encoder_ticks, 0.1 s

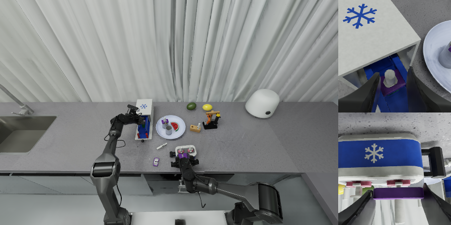R joints 67 87 -55 -63 52 -80, 272 -38 92, 80 7 -59, -8 100 1, 49. L joints 3 110 -102 -32 45 44, 530 230 139, 66 -32 -68, -48 -88 -5, 30. Camera -64 31 822, 69 0 -73, -2 -100 -2
2812,3035,1418,1331,2642,1141,49,2078,3300,883,1680,2565,2554,30

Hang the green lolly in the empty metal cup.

2812,3035,1418,1331,2642,1141,7,2103,3305,892,1619,2586,2598,30
